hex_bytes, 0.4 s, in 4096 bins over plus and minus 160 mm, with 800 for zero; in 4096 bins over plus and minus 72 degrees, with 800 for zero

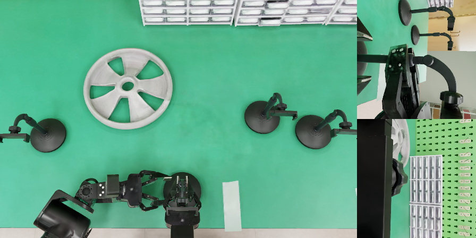R 1 820 139, 1 16 99, 100 1 -1, 16. L -36 867 129, 98 18 8, 9 0 -100, 49. Camera 947, -1 93 36, 100 1 0

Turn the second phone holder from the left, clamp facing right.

800800800800800800FFF80C8149E37FD8048028AB
